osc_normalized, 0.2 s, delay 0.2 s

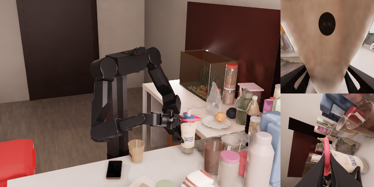R 591 -53 231, 59 80 -12, 23 -31 -92, 13. L 578 15 82, 94 -35 -1, -35 -94 0, 75. Base. Camera 1376 -1250 896, -64 69 -34, 73 68 0

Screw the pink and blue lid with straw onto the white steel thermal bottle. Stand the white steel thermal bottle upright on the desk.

[-0.014, 0.019, 0.035, -0.085, -0.107, -0.008, 1.00, -0.005, -0.001, 0.001, -0.001, -0.006, 0.005, -0.30, 0.000, 0.000, 0.000]
